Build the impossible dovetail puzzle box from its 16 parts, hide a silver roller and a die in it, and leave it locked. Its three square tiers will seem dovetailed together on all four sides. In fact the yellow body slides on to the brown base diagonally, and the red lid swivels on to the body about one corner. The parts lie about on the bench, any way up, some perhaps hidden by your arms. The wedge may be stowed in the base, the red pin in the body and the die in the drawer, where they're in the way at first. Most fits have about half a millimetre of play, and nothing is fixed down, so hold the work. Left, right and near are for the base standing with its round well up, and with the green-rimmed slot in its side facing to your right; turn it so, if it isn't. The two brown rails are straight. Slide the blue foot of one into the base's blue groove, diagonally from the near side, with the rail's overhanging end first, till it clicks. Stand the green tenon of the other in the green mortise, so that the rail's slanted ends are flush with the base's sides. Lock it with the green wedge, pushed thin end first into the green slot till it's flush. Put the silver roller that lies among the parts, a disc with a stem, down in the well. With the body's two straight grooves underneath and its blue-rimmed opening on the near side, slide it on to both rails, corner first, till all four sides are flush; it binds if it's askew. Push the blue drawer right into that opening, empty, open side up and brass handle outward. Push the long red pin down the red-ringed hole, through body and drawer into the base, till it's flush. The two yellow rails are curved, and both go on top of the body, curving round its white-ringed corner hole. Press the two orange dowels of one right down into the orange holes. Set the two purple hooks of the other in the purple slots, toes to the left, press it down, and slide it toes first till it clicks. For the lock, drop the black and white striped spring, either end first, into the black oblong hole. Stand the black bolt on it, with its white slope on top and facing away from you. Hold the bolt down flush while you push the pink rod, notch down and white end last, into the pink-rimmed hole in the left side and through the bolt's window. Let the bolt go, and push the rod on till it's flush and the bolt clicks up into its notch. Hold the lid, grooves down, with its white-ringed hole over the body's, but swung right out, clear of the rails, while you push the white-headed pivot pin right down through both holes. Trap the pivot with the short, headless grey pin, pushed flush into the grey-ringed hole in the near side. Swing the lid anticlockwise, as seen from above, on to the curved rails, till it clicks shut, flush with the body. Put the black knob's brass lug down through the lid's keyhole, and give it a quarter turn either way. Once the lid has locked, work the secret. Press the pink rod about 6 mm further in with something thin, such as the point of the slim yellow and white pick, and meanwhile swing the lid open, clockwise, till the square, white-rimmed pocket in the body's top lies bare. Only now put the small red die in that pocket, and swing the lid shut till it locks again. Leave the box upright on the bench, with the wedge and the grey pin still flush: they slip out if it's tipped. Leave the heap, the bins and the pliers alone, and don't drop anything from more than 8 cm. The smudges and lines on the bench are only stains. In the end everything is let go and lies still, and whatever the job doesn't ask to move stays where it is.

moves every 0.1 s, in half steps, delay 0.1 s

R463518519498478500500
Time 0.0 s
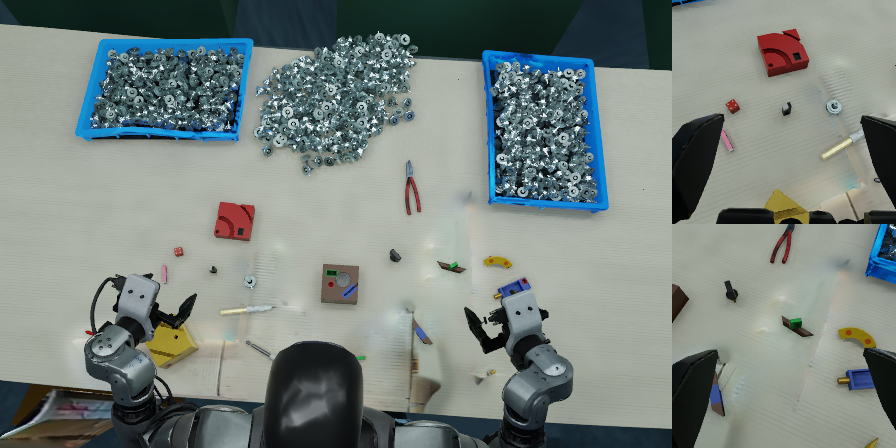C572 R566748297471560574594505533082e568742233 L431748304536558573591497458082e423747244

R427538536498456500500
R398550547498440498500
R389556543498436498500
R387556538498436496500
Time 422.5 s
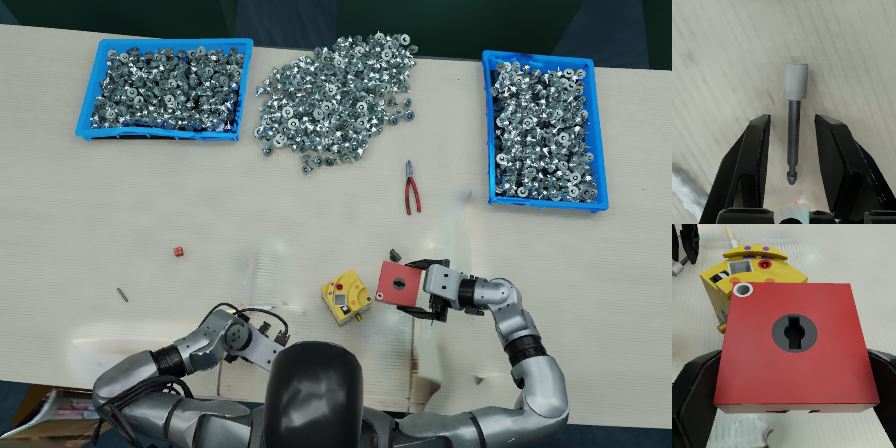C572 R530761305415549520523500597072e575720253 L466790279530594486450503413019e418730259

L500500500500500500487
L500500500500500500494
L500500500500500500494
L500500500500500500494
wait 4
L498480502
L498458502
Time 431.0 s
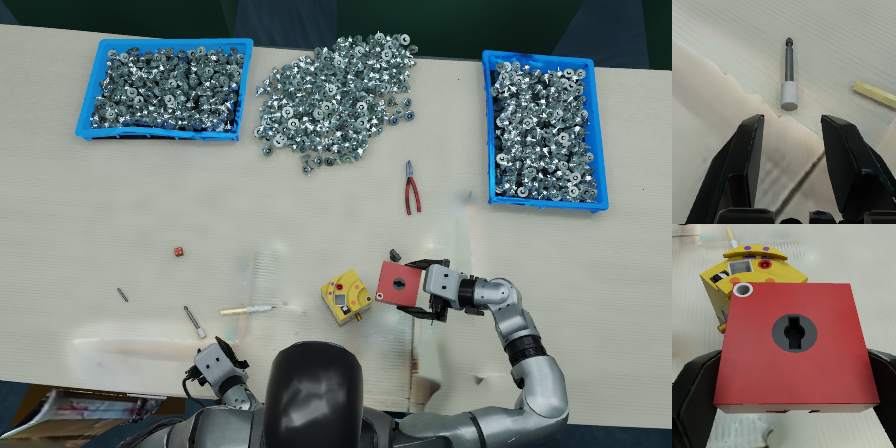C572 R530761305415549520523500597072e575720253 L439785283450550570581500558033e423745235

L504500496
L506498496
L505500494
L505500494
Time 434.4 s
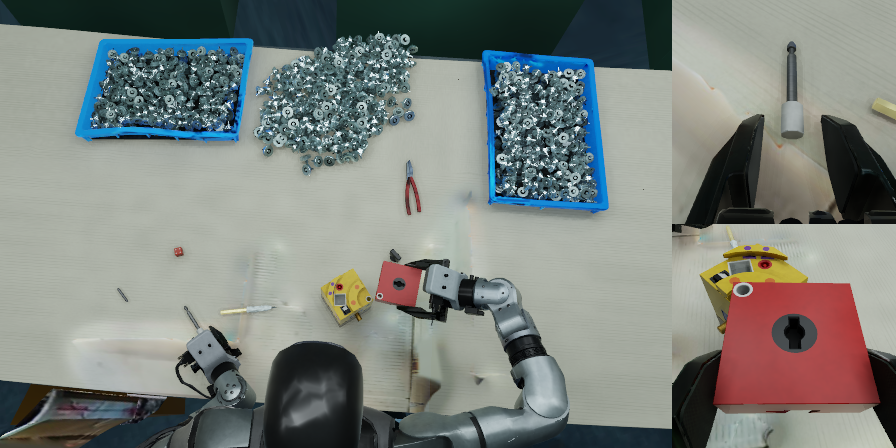C572 R530761305415549520523500597072e575720253 L435789289451552569582501558033e425746231

L496500502
L496500502
L496500502
L496500502
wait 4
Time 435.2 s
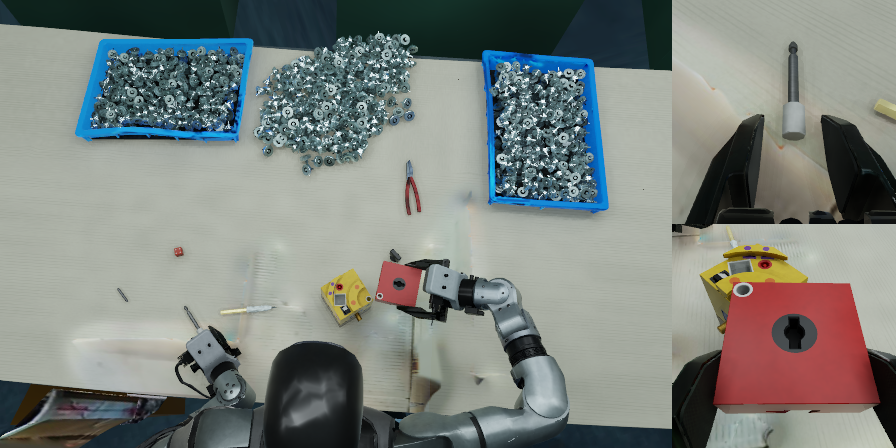C572 R530761305415549520523500597072e575720253 L434790289450552569581501558033e425746231

hold
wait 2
L500500500498500498466
L500500500498500498466
L502498500500500500480
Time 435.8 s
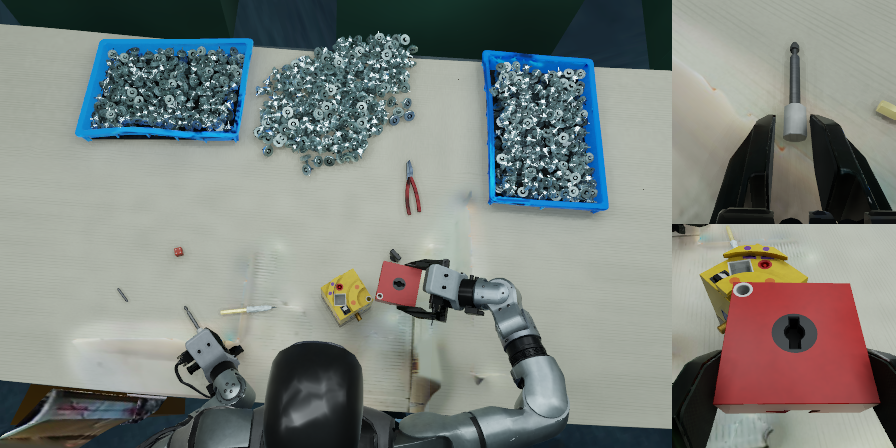C572 R530761305415549520523500597072e575720253 L434790289450553569581501559016e425746231

L502498502500500500488
L502498502500502500488
L502498500500502500488
hold
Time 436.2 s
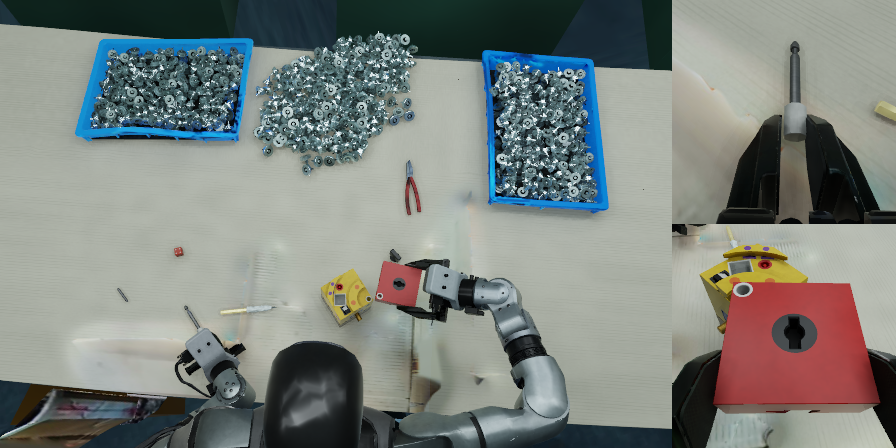C572 R530761305415549520523500597072e575720253 L434790290450553569581501559012e425746231

hold
hold
hold
R488508501498498500490 L500474502
R478516502496498498490 L501446506
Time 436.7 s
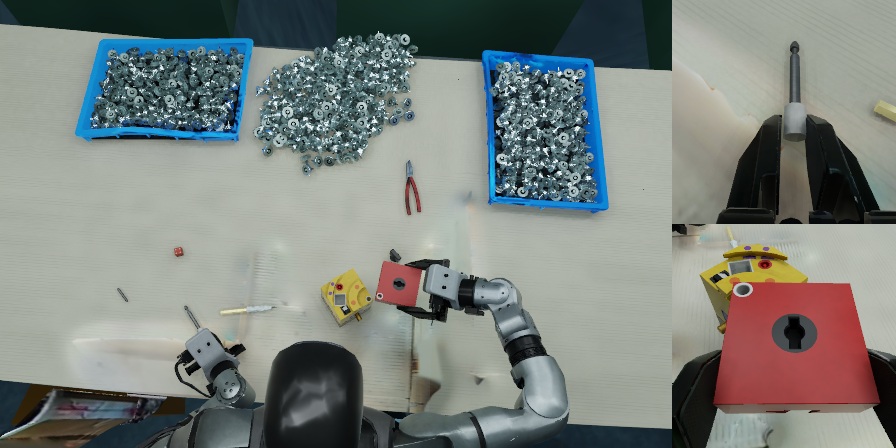C572 R530761305415548520523500597072e575720253 L435789290450553569581500558012e424746231

R482518502 L508422527512510497490
R494514499 L518414547523518492490e480472506
R500506498 L524408566537526491490e485474507
L531400580543530490490
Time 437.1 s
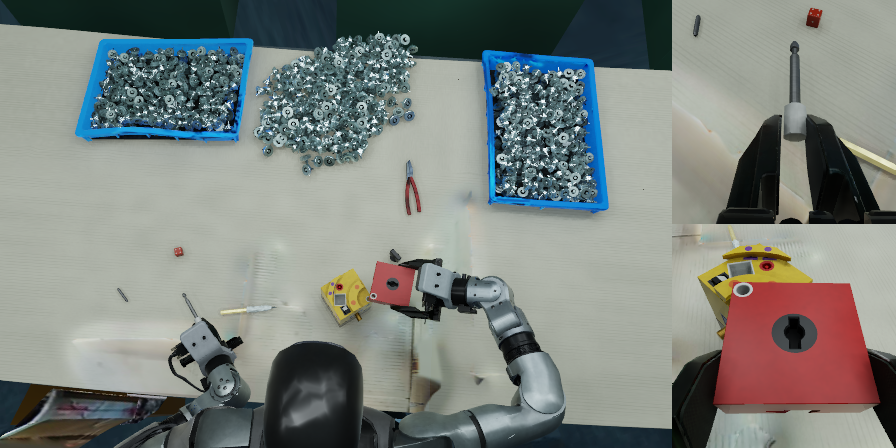C572 R528763306415549519522501598072e574721254 L436777294456548576585494552012e420741233

L535392583547534492490
L541388579547536490490
L546386568547536492490
L549382562549536492490
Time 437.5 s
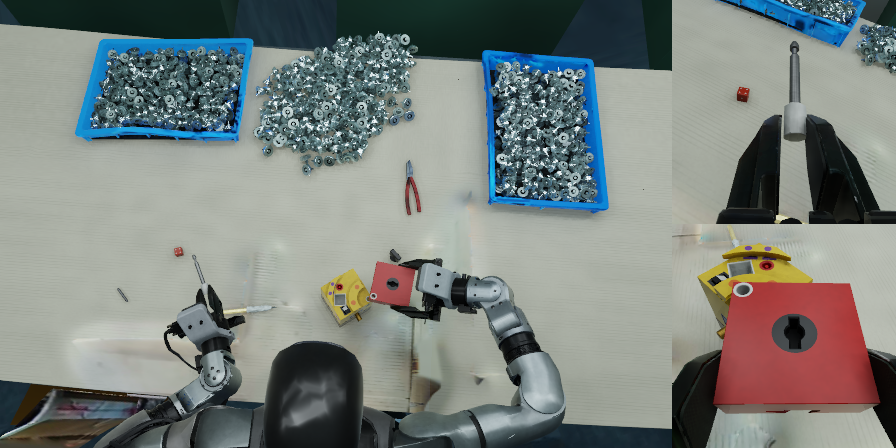C572 R528763306415549519522501598072e574721254 L442759308476527593593480530012e418736237

L555380552550538494490
L556380543550540496490
L561378531552540500490
L562378523552540500490
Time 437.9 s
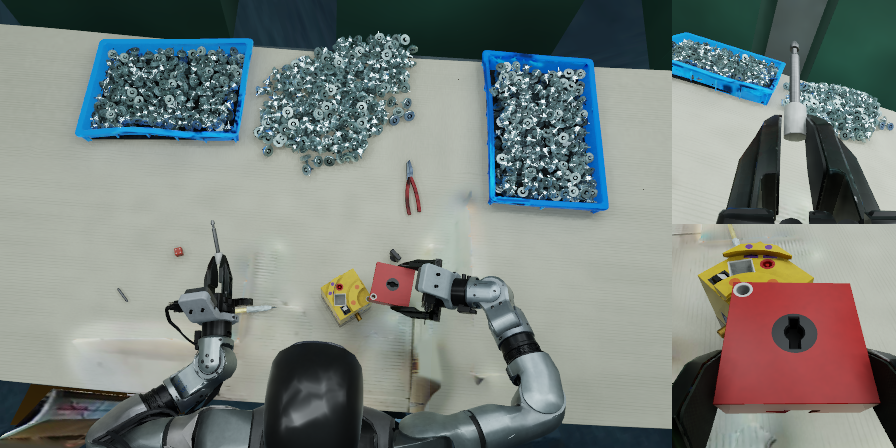C572 R528763306415549518522501598072e574721254 L452740316500499600596472500012e416734243

L565380511554540503490
L568382502555540507490
L571386488557542509490
L572390478559542511490
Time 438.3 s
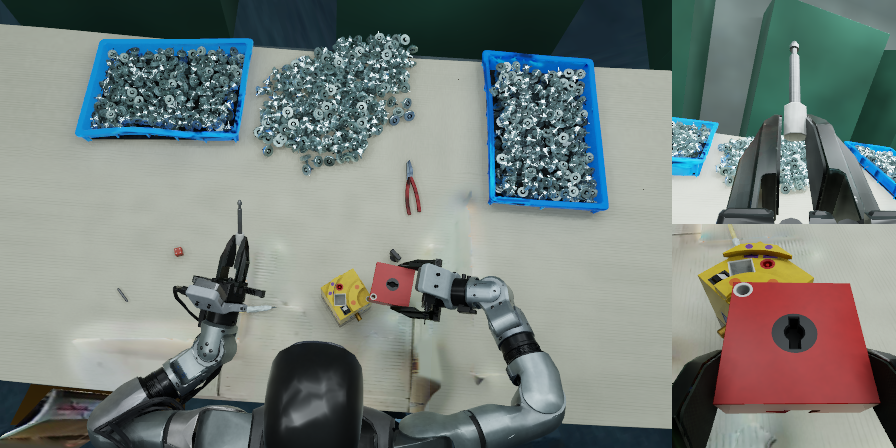C572 R527763306415549518522501598072e574721254 L464719318525469591592479467012e417733248

L575400464559542513490
L577406455559542515490
L578420443562544519490
L575430435562542521490
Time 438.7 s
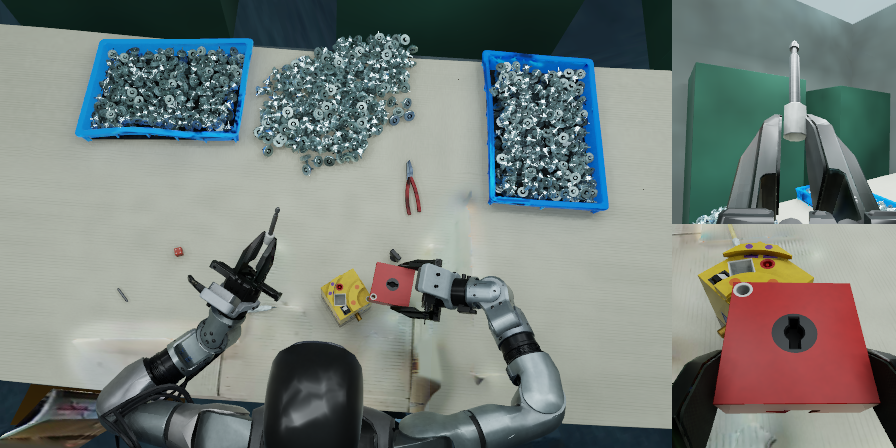C572 R527763306415549518522501598072e574721254 L478701311550442564580503440012e419735256

L572444428564540525490
L570454422564540527490
L565472418565538529490
L561484419565536529490
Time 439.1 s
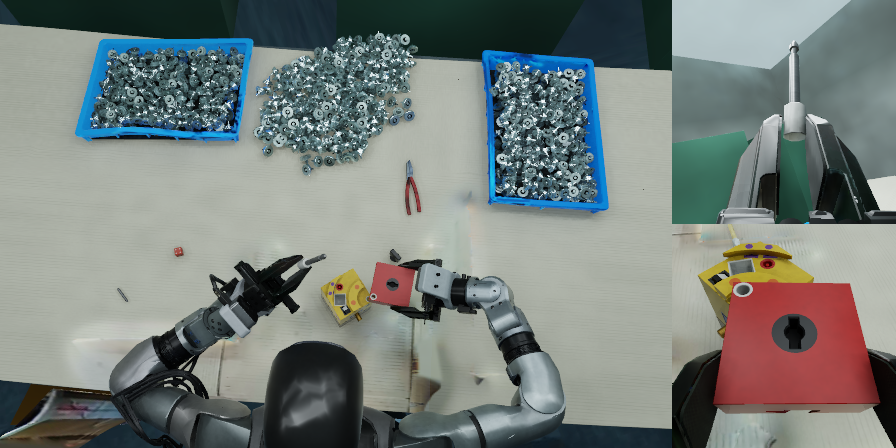C572 R527763306415549518522501598072e574721254 L492691297572434522558539429012e422736264

L555502419565534531490
L550512424567532533490
L542526430567528534490
L539534437567526534490
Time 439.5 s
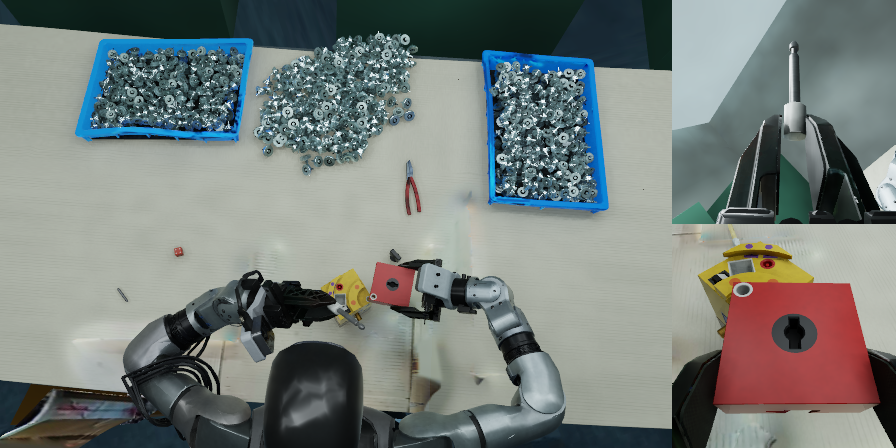C572 R527763306415549518522501598072e574721254 L502692282584449480532575443012e427734273

L534548447567524536490
L530554455567522536490
L524564470567518536490
L520570480567516536490e537480535
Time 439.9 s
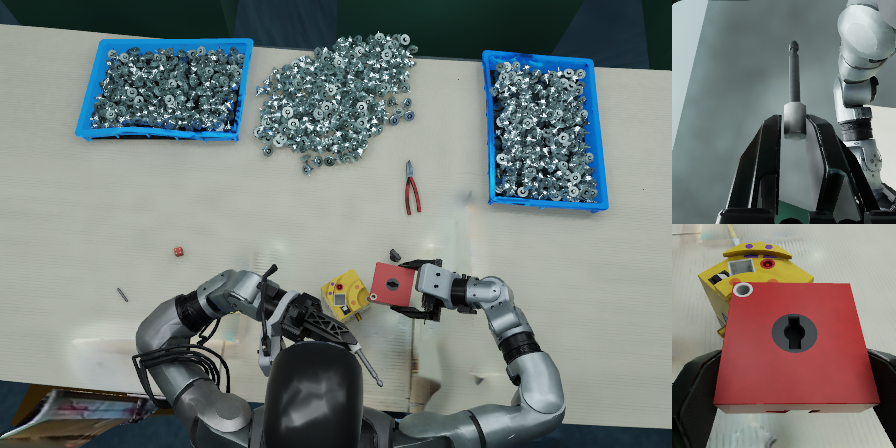C572 R527763306415549518522501598072e574721254 L508701271586483451506597477013e433731280

L518574496569514538490e539478535
L517574507571512538490
L514576525571508538490
L513576535571506538490
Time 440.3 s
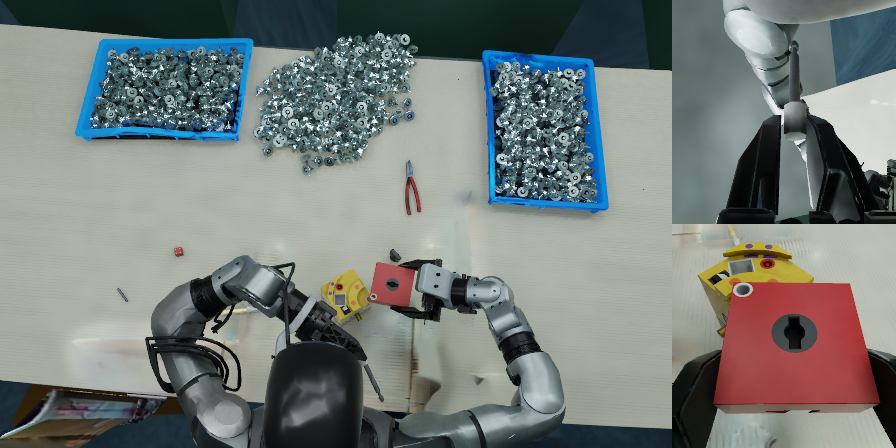C572 R528763306415550518522501598072e574721254 L511715269579526445482596520013e439727286

L512574551571502536490
L511570561573500536490
L510564573573498536490
L511556579575496536490
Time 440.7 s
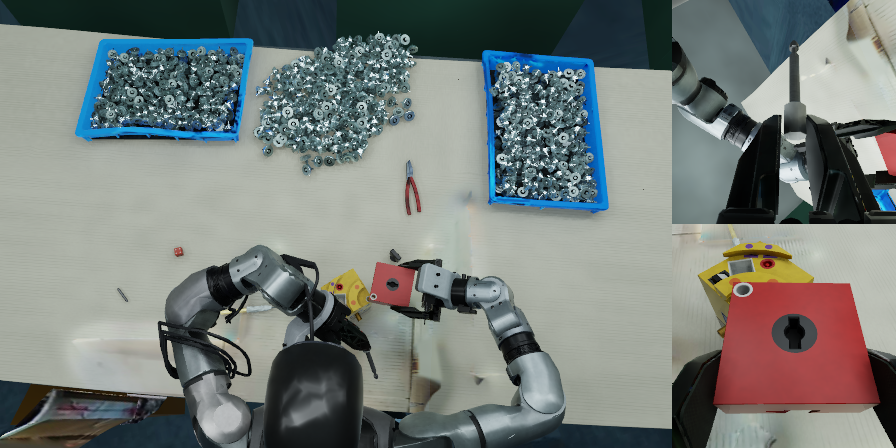C572 R528763306415550518522501598072e574721254 L513729276567564463464572559013e446721290

L512546589575492534490
L514538595577490532490
L514524589568490526490e535454505
L513512581560490523490e528454504
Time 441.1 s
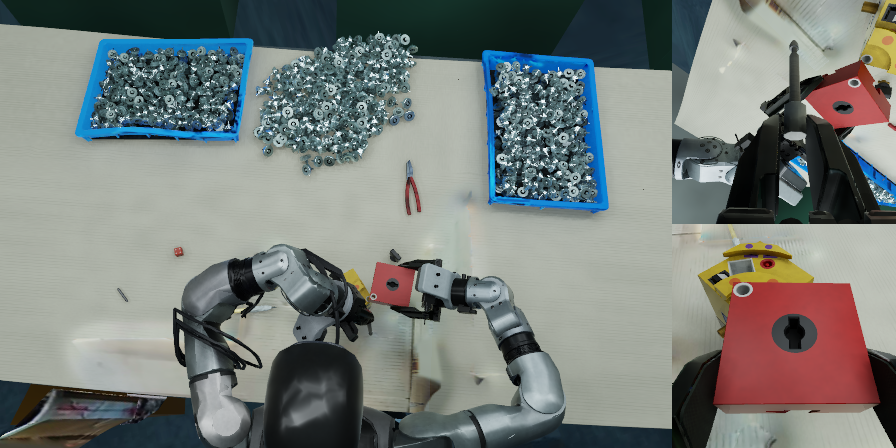C572 R528763306415550518522501598072e574721254 L515739290551586498451531581013e453716292

L509504563544490516490
L510502543529492510490
L508492529518494502490
L508486519514496501490e504476498
